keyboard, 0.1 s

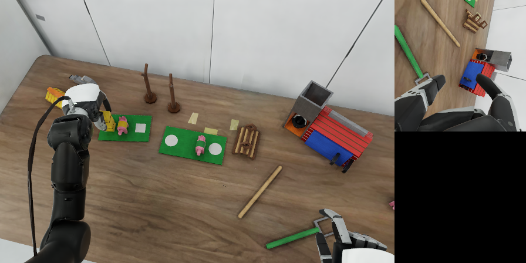R 248 592 107, -3 65 76, 0 -76 65, 44, tips -10 122 180, -8 188 174, -12 129 110, -34 125 105, -51 127 109. L -259 704 425, 28 96 -4, 4 3 100, 47, tips 55 122 171, 51 190 164, 41 132 105, 62 129 97, 78 128 96. Camera 764, 0 88 48, 100 0 0

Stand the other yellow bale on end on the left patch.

R> z6 L> r11 w1 i1 z7
